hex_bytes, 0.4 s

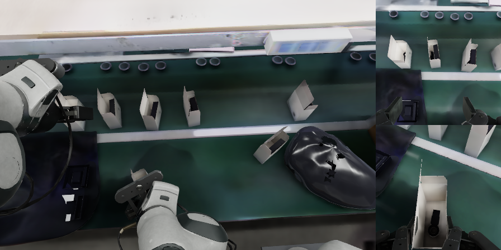R -129 716 126, -28 83 48, 87 1 50, 48. L -293 480 267, -2 89 45, 100 0 6, 89. Camera 852, 0 89 45, 100 0 0

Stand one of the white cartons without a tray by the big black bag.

76C80A8D38028038027A7800800800800800800000
